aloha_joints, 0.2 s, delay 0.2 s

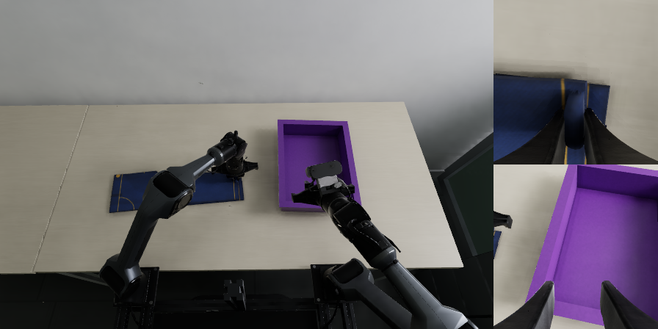R joints 28 52 -36 -20 41 30, 239 -228 237, 69 11 -71, 15 -99 0, 35. L joints -39 139 -111 0 67 -46, 370 7 20, -1 2 -100, 12 -99 -2, 12. Camera -102 -39 968, 49 0 -87, 0 -100 -1
[-0.688, 2.426, -1.929, 0.002, 1.177, -0.798, 0.12, 0.482, 0.907, -0.637, -0.357, 0.709, 0.531, 0.35]

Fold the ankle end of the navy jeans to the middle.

[-0.666, 2.350, -1.865, -0.057, 1.127, -0.755, 0.00, 0.482, 0.907, -0.637, -0.357, 0.709, 0.531, 0.36]
